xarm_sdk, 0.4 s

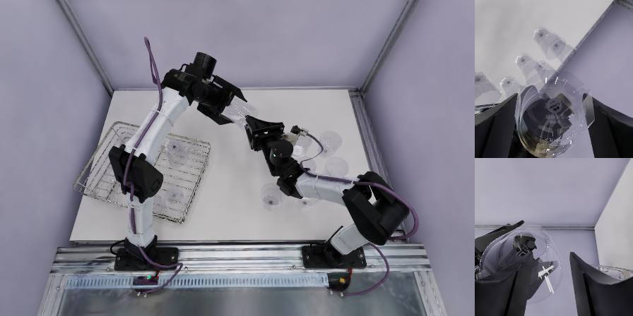R 372 -35 255, 97 26 2, 1 3 -100, 43. L 405 7 279, 38 -50 -78, 60 -51 62, 70. Camera -177 5 960, 51 0 -86, -1 -100 -1
right.set_servo_cartesian([371.9, -35.4, 255.0, -89.0, 1.5, -75.1])
right.set_gripper_position(411)
left.set_servo_cartesian([404.7, 6.7, 279.3, 141.6, 6.3, 44.7])
left.set_gripper_position(666)

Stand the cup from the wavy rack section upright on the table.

right.set_servo_cartesian([372.0, -33.5, 248.0, -89.8, 1.0, -74.6])
right.set_gripper_position(0)
left.set_servo_cartesian([399.8, 0.1, 280.5, 141.6, 6.4, 44.1])
left.set_gripper_position(276)
